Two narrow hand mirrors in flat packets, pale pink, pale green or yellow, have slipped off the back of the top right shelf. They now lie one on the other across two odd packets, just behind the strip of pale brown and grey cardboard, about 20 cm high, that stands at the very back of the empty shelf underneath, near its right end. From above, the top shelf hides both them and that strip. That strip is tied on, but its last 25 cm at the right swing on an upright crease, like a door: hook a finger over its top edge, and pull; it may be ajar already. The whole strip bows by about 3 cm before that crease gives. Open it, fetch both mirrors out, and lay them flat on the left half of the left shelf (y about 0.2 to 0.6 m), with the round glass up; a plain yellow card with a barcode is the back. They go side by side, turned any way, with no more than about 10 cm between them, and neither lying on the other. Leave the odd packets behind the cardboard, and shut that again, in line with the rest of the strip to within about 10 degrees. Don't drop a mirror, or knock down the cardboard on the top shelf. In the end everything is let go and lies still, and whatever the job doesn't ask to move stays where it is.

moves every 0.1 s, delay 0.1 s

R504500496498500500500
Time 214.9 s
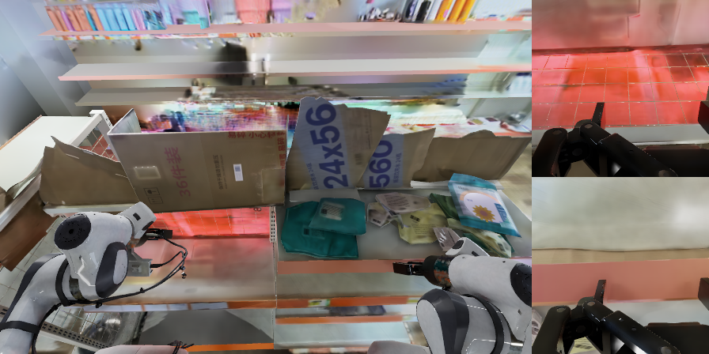C546 R608680328499588548400499499088e584668187 L407678354501587549400500501088e415637203

R508500492497499500500
R519498481493498499500
R527498474491497499500
R538500464488496499500
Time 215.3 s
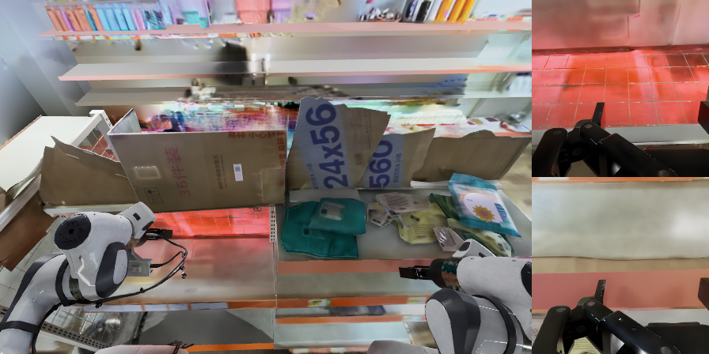C546 R612680322499591542400500497088e583666187 L407678354501587549400500501088e415637203

R544503459486496499500e490484507
R547510457487497499500e487486507
R548514458489498499500
R547525461492500500500
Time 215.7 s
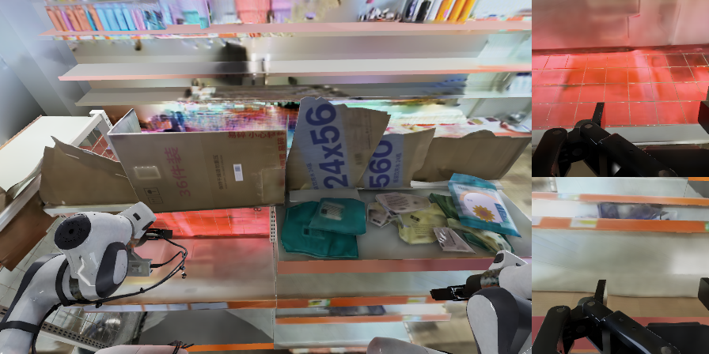C546 R629683305498597525400500493088e580662189 L407678354501587549400500501088e415637203

R546530465494501500500
R544538472498503500500
R542542476500505500500
R540549482504507501500e479500505
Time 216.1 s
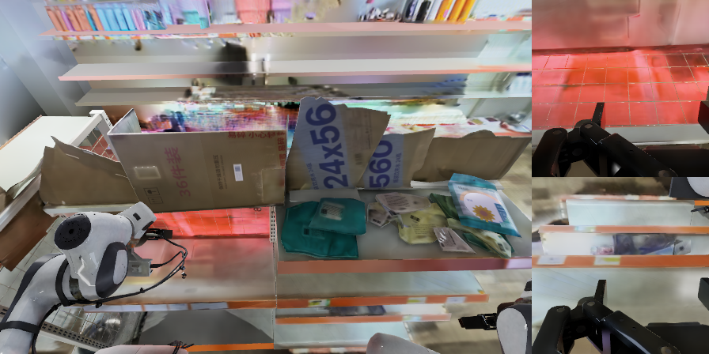C546 R647696290498598519400498496088e575662190 L407678354501587549400500501088e415637203

R538551487505508502500e483495506
R537555495508510502500
R535556502509512502500
R533557512512514503500
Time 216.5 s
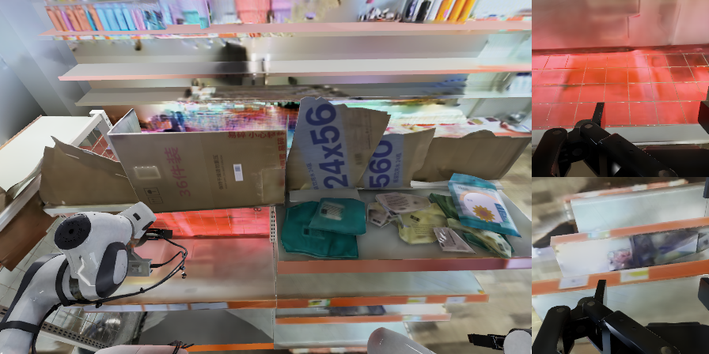C546 R664720286498595530401494512088e572660192 L407678354501587549400500501088e415637203

R532557517513515504500
R532552527514516505500
R532548534514517507500
R532539544514518508500e579497497
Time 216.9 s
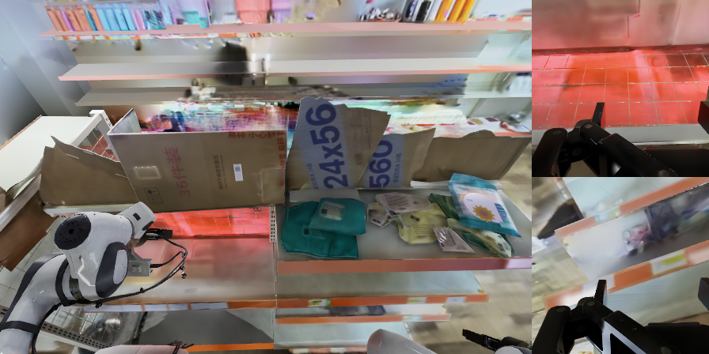C546 R675739293501588547406484531088e582657192 L407678354501587549400500501088e415637203

R533533549513519509500e584504503
R530521557512519511500
R529515557511518511500
R528505559510517512500
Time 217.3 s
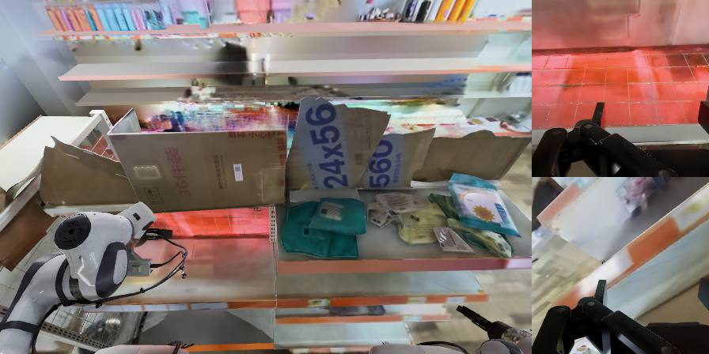C546 R688750314504578563422463551088e614657193 L407678354501587549400500501088e415637203

R526503559510516512500
R526497559510515513500
R526494560510515514500
R525490560510514515500
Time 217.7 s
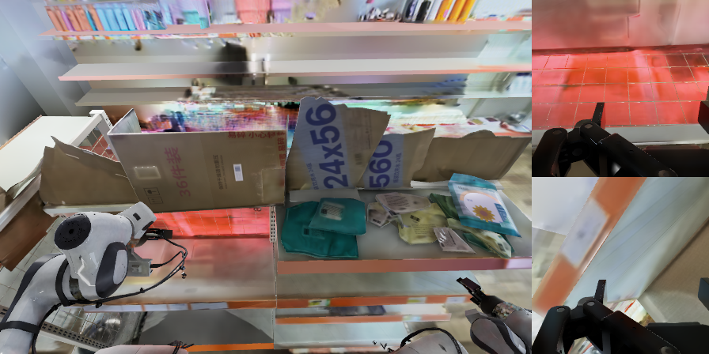C546 R699750338506568573445441559088e641659205 L407678354501587549400500501088e415637203

R525489559511513515500
R525487558512512515500
R526486557512511516500
R525485556512510517500
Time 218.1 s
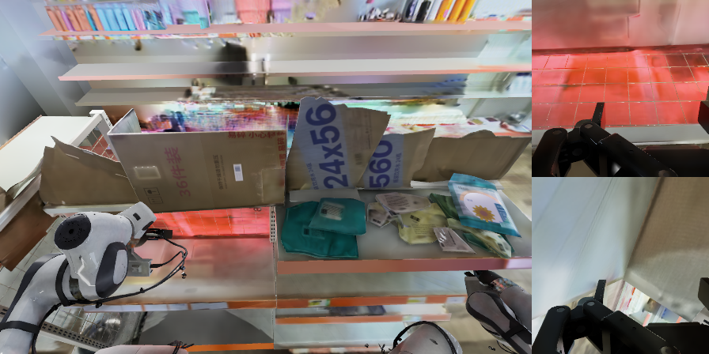C546 R709744363507556583472422555088e658666220 L407678354501587549400500501088e415637203

R526484555512509517500
R522487544511507514500
R519489534510505511500
R513492520507503507500
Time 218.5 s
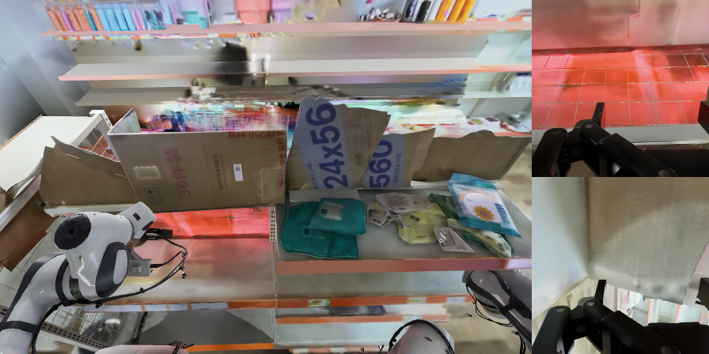C546 R719738383507542590497410543088e668679231 L407678354501587549400500501088e415637203

R508495513504502505500
R503497505
R501498503
hold
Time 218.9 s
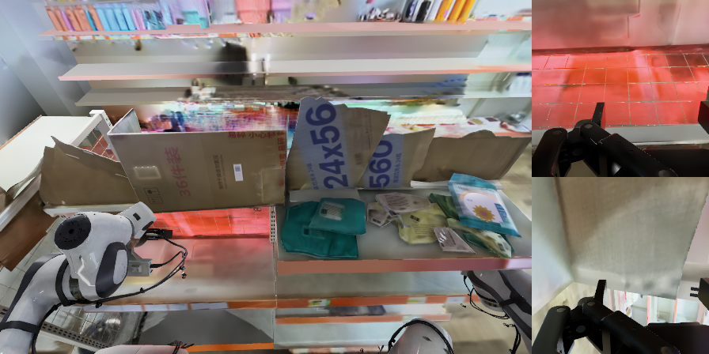C546 R722737388507538592503407538088e670685234 L407678354501587549400500501088e415637203

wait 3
R500500503
R500500507
R501500518500499500500
R502500526
R502503533499498500500
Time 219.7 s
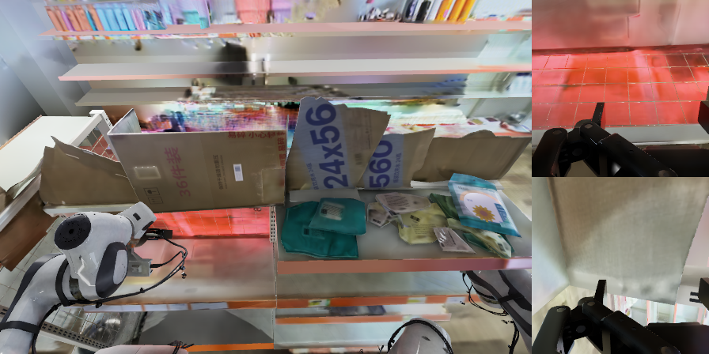C546 R722737393506538592503407538088e672685239 L407678354501587549400500501088e415637203

R502506535498498500500
R502511528497499500500
R502513521496500500500
R501512509496500500500
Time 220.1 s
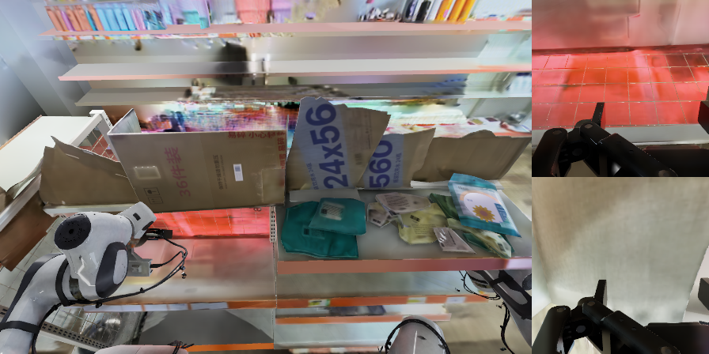C546 R723741405504541591502409541088e675685250 L407678354501587549400500501088e415637203

R502508502497500500500
R501504494
R501502490
R500500479
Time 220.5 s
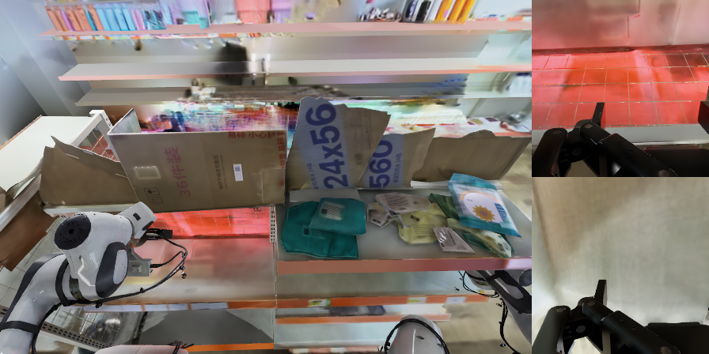C546 R724743404504544590502410544088e674684250 L407678354501587549400500501088e415637203

R499500470500500501500
R495500461499501504500e492491465
R492500459499502506500e490488464
R487500460497501508500
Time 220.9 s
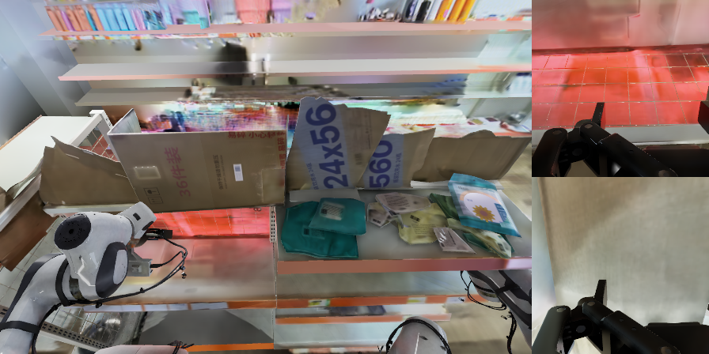C546 R723743393504544590507410544088e672682241 L407678354501587549400500501088e415637203

R484500462497500509500
R480500462496500509500
R478499463495500509500
R475499465493500509500
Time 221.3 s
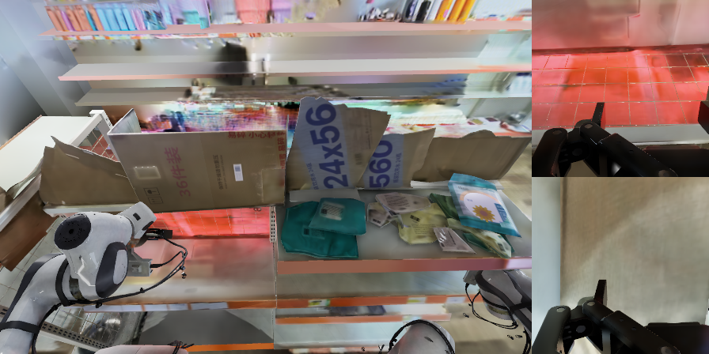C546 R716743377499548588519414547088e666676228 L407678354501587549400500501088e415637203

R474499467492500508500
R471498466492500508500
R468498464491499508500
R466498460493498509500
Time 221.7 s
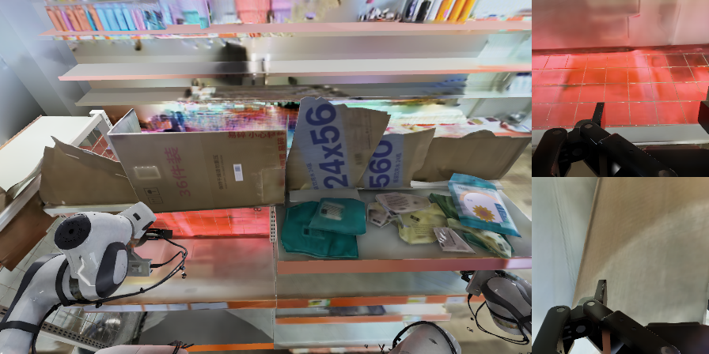C546 R703743362492558581530424557088e656665217 L407678354501587549400500501088e415637203

R465498459495498509500
R459500461498497507500
R455502463499495506500
R451504470501493503500
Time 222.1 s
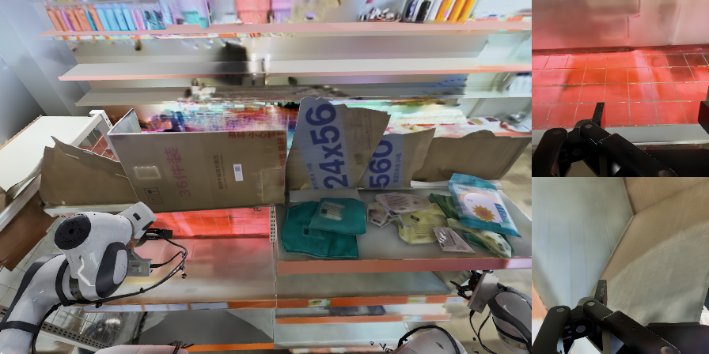C546 R687743346481560578536431562088e643660206 L407678354501587549400500501088e415637203

R451505475503491501500e470505475
R456505485505490499500
R461506491505490498500
R462506503507488495500
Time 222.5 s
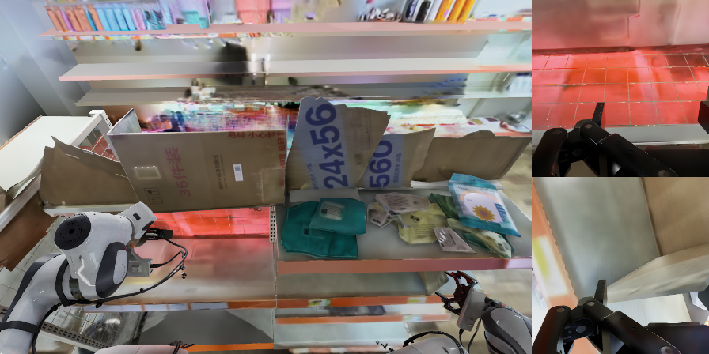C546 R670745340472557578528428563088e633662198 L407678354501587549400500501088e415637203

R458507510509485492500
R458505517511485491500
R461504520511486491500
R468502520509488492500
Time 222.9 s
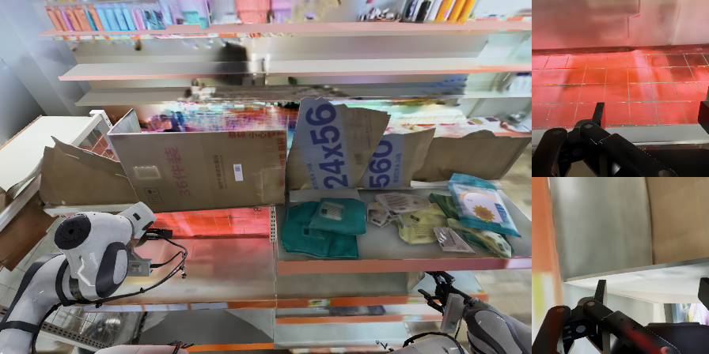C546 R651747346461550577503417555088e635670196 L407678354501587549400500501088e415637203

R475501519507491494500
R486500512504494496500
R490500508503496498500
R497500503
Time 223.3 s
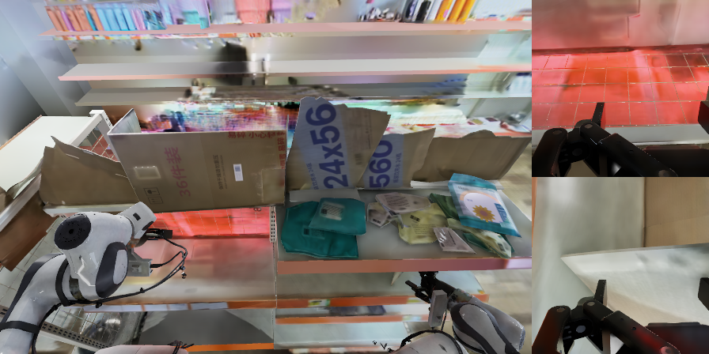C546 R644747351456547576493413549088e640674198 L407678354501587549400500501088e415637203

hold
hold
hold
hold
R504501502501502500460
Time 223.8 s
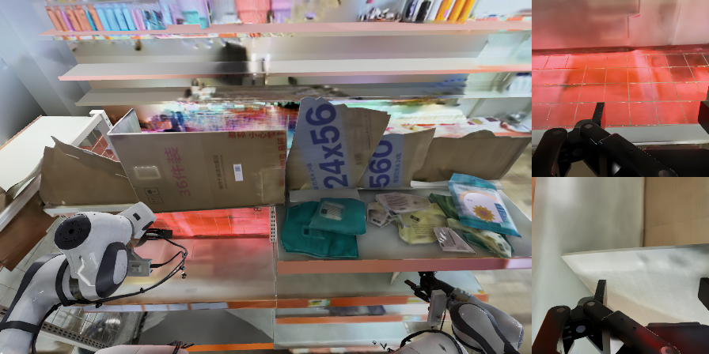C546 R644747352456547576492413549088e641676199 L407678354501587549400500501088e415637203

R509501503502503499460
R522502508503506498460
R531502513504509498460
R544504520506512497469
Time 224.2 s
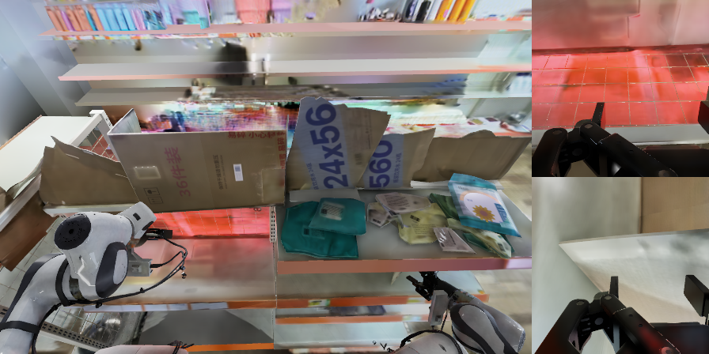C546 R650747354462545581494412546061e642678199 L407678354501587549400500501088e415637203

R550505525507513496479
R555508529506512496488
R555509531505511497500
R555510535504509497500
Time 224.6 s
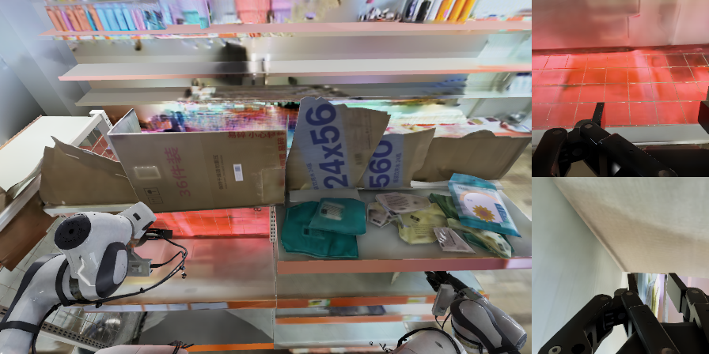C546 R671750363480539590497408539035e650686205 L407678354501587549400500501088e415637203

R553510536504509498500
R549512541503507498500
R545512545502507499500
R536512552501505499500
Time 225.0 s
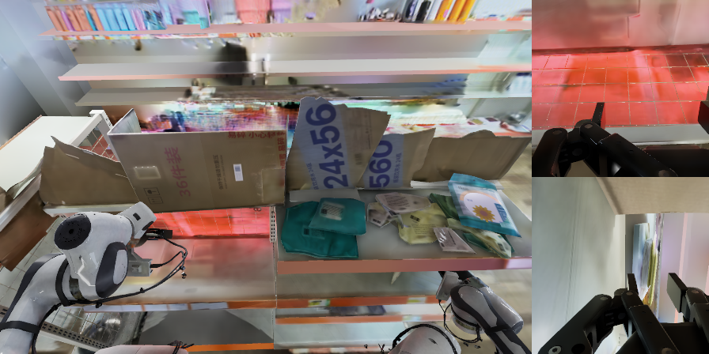C546 R692754377491535593498406535035e662696220 L407678354501587549400500501088e415637203

R528510557501504499500
R516508552
R511506544e513502546
R506502527e507498528
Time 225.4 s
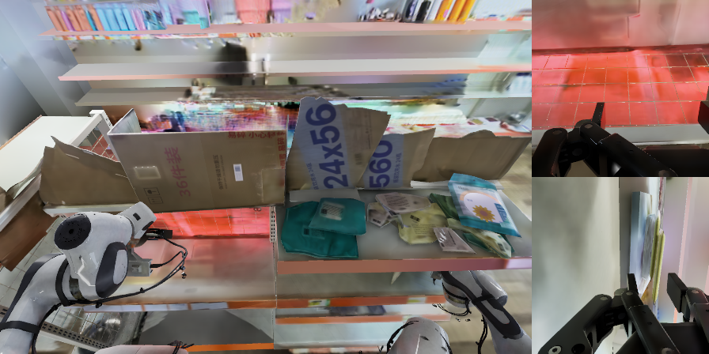C546 R702760401496534594499406534035e672701241 L407678354501587549400500501088e415637203

R505499516
R503499505
R502499500
R501498499
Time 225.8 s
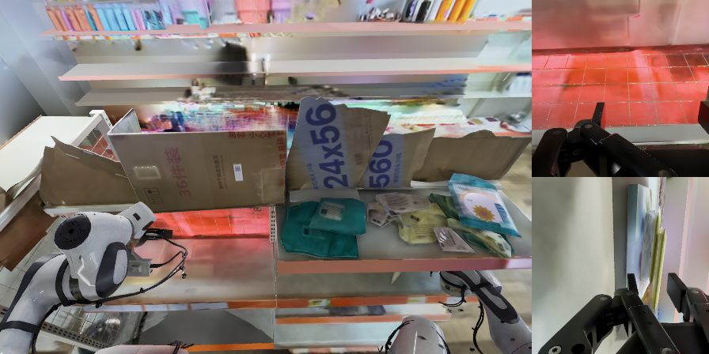C546 R703760405496534594499406534035e674701248 L407678354501587549400500501088e415637203

R501498499
R501498499
hold
hold
hold
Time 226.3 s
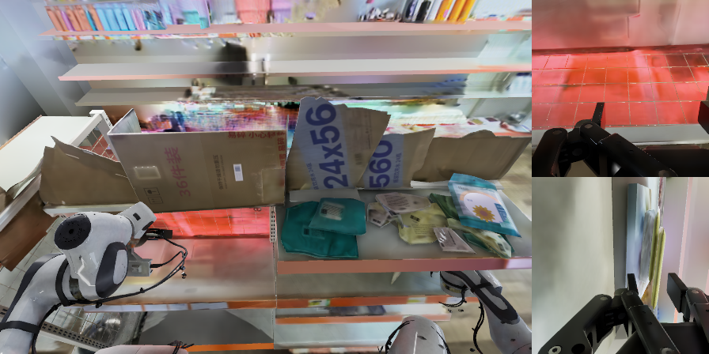C546 R703759405496534594499406534035e674701248 L407678354501587549400500501088e415637203

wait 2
R501500504
R502500509
R503501520
R504502529
R503502532
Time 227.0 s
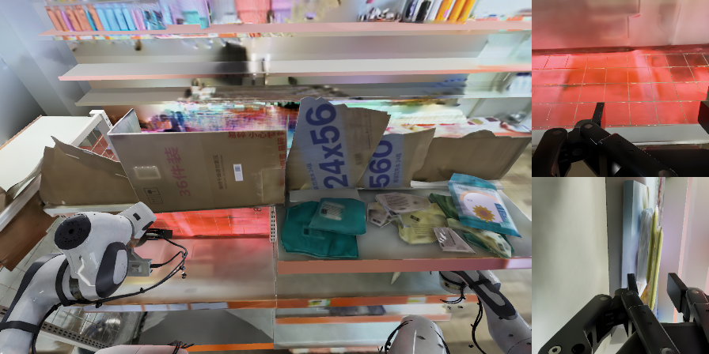C546 R704759410496534594498406534035e674701252 L407678354501587549400500501088e415637203

R502502531
R501501525
R501501523
R501501517
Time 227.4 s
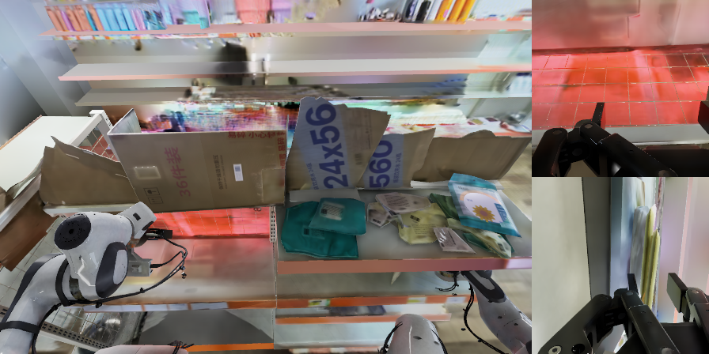C546 R704760422496534594498406534035e675702263 L407678354501587549400500501088e415637203

R501501513
R501501506
R501501502
hold
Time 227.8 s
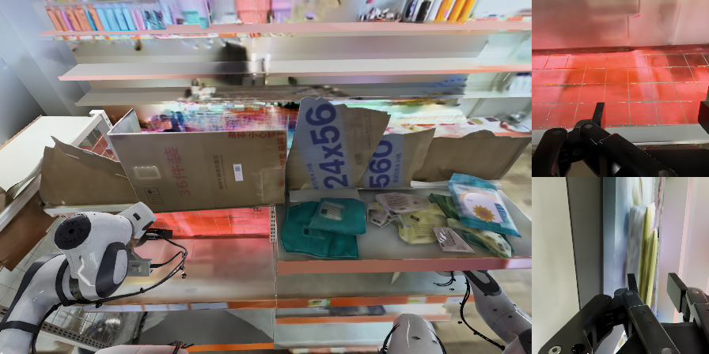C546 R704760425496534594498406534035e675703267 L407678354501587549400500501088e415637203

hold
hold
hold
hold
hold
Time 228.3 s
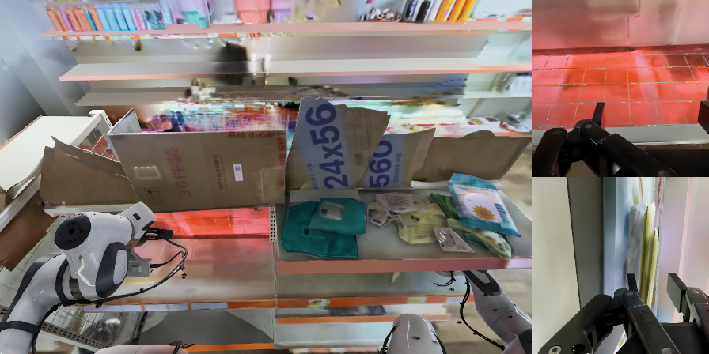C546 R705760425496534594499406534035e675703267 L407678354501587549400500501088e415637203

R500499500500501500464 L502501500500500500462
R500499500500501500464 L504501500500501500462
R500498500500501500466 L509502500499502501465
R500499500500500500476 L513503499499503501475
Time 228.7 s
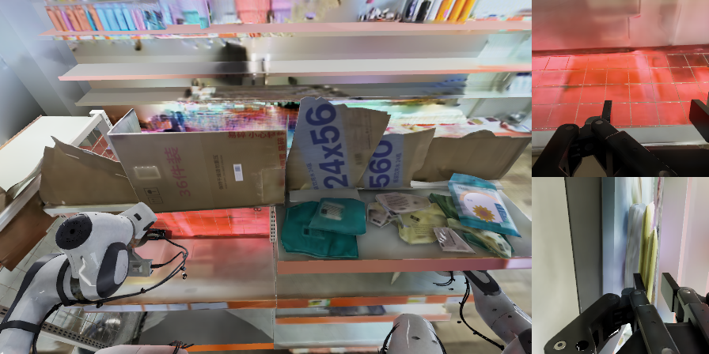C546 R705760425497534594499406534019e675703267 L408678354501587548400500502070e415637203

R500494499501500500486 L518505498499504502485
R500491499502500500488 L521506498499504502494
R500478495504500500489 L527507497499505503500
R500468491506500501490 L530508496498506503500
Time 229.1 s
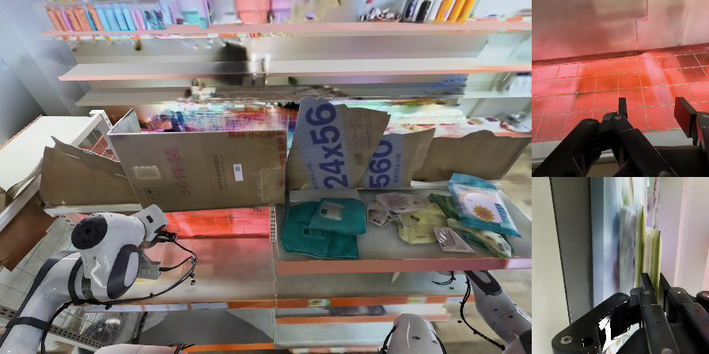C546 R705755426497531595499405531009e675703264 L417681353501588547401496509050e413637203

R500467479507500501491 L534510494498507503500
R500471470507500501491 L535510493499508503500
R501481456504497502491 L536511492499508504500
R502484448502493504491 L536511491499507504500
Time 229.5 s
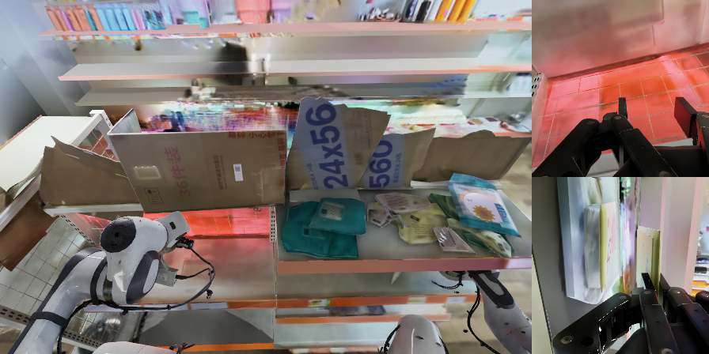C546 R705744417496524597500403524009e674703254 L429685350501589545402492520050e410638203

R505488437500492509491 L536511490499507503500
R506490432499493513491e484480439 L535510489499508503500
R502494432497494515491e483469446 L535510488499508503500
R502494434495494514491 L535510488499508503500
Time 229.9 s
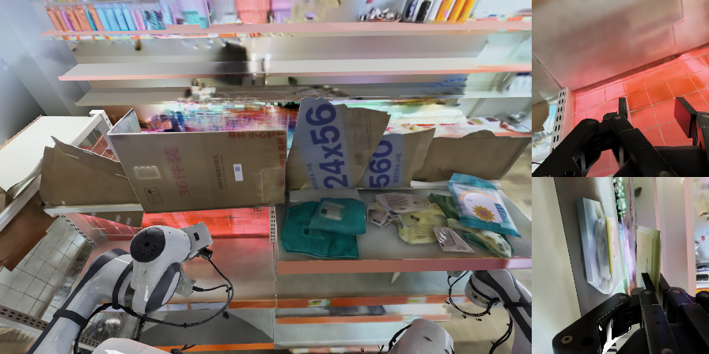C546 R707740391484522596513404524008e667701230 L444689346502590543406487532050e405638204

R502496435493494512491 L535511487499508503500
R500501432493494512491 L534511488500508503500
R496501431492494510491 L535511487500508504500
R494499433492493509491e475462473 L534511487500508504500
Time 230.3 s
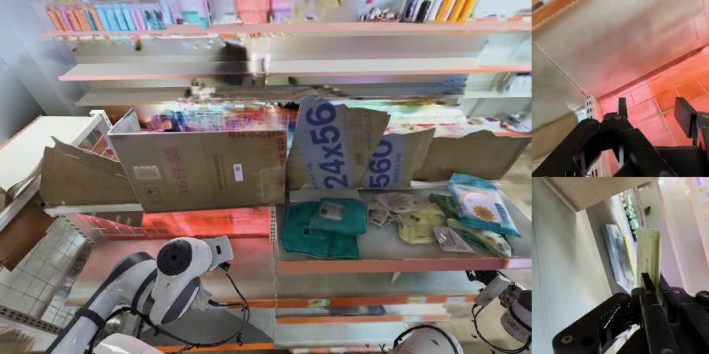C546 R707739359470526592528411535008e656686212 L459694339502591542413481545050e400637206

R489499435492493509491e476463478 L535510486500508503500
R487500434492492509491 L535510486500508503500
R479499436492490509491 L534511485500508503500
R472499437492489510491 L534510486500508503500
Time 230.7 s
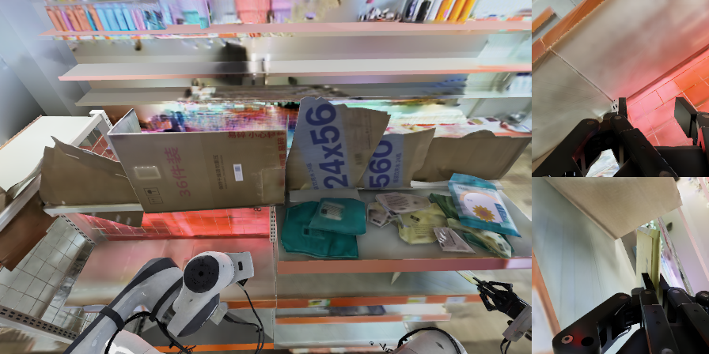C546 R701738335457530585534418546008e647675204 L472698333503591542419477554050e398634210

R462499445492487510491 L534510485500508503500
R455498450492486510491 L534510484500508503500
R446499461492485510491 L534510485501509503500
R441500467493485510491 L534510485501509503500
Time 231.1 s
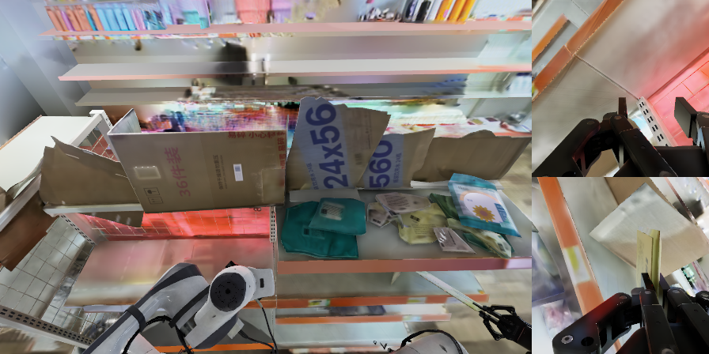C546 R684737313437530572535428560008e638667200 L485702326503591542428473564050e398629215

R435501479493485509491 L534511485500509503500
R434502485494485509491 L535510485500509503500
R432503494494486507491e493493499 L534510486501509503500
R433504498495486507491e496495500 L534510485501510504500
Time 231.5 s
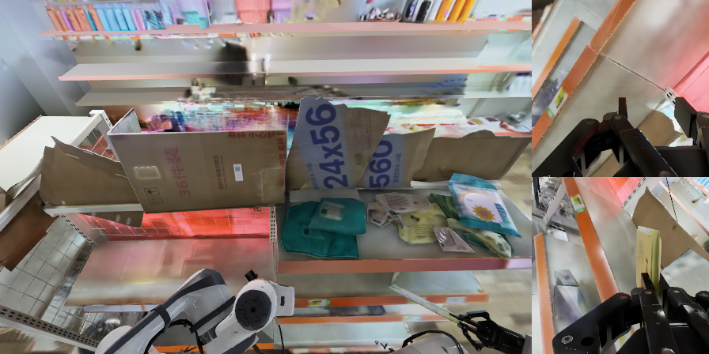C546 R656736306419524553529438573008e634661199 L499706319505591542439469573050e402624221

R433505503495488506491 L534510486501510504500
R433505504495488506491 L535509487501511504500
R433506508495488505491 L535510489501511504500
R433506510495488505491 L535510489501511504500
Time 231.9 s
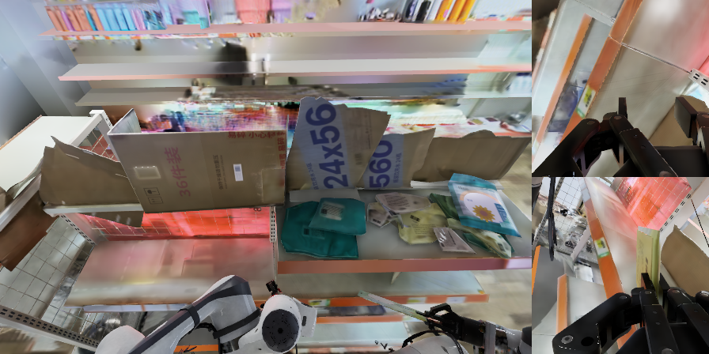C546 R624736309407517532519445581008e636660201 L514711312507590543456464582050e411618229

R434506510495488504491 L536510491501512504500
R435505509495488504491 L536510492501512504500
R434504508494489504491 L534509495501511504500
R434503509494489503491 L532508497500511503500
